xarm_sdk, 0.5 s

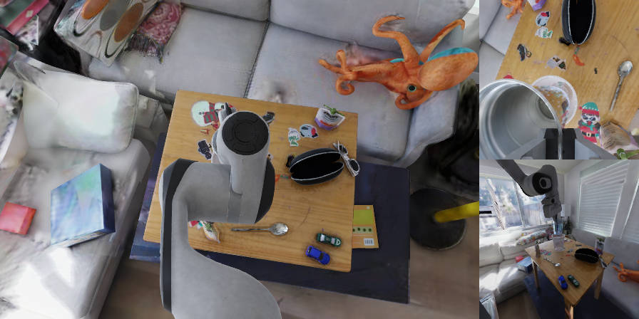R 581 45 281, 17 6 -98, -92 -35 -18, 3. Camera 341 21 1028, 30 2 -95, 8 -100 0
arm.set_servo_cartesian([581.1, 45.0, 280.8, -169.7, -0.1, -69.3])
arm.set_gripper_position(32)

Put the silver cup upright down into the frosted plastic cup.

arm.set_servo_cartesian([582.4, 45.8, 202.4, -169.8, 0.0, -69.1])
arm.set_gripper_position(11)
